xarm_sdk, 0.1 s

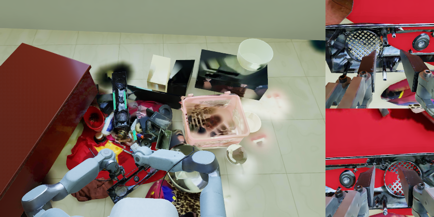R 435 104 100, 14 10 -99, 66 -75 2, 31. L 329 222 98, -15 -14 -98, 66 -75 1, 31. Camera 43 -38 1543, 48 2 -88, 5 -100 1
right.set_servo_cartesian([435.3, 104.0, 99.7, 179.0, -9.8, 41.7])
right.set_gripper_position(257)
left.set_servo_cartesian([329.4, 221.8, 97.8, 179.5, 11.8, 41.3])
left.set_gripper_position(258)

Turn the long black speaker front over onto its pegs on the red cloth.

right.set_servo_cartesian([434.9, 105.9, 93.1, 178.9, -9.9, 41.7])
right.set_gripper_position(250)
left.set_servo_cartesian([329.2, 222.6, 90.9, 179.5, 11.8, 41.4])
left.set_gripper_position(252)
